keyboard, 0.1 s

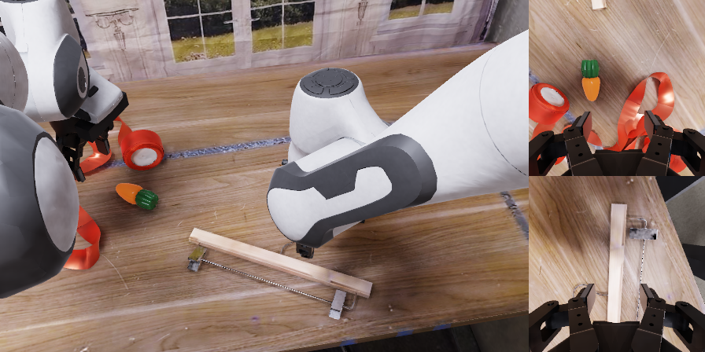R 78 731 466, 1 100 -1, -29 -1 -96, 51. L -302 683 590, -2 100 2, -44 0 -90, 60. Camera 860, 0 78 63, 100 0 0

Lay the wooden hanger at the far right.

R> a2 f1 w1 x1 L> a1 r1 s2 x1
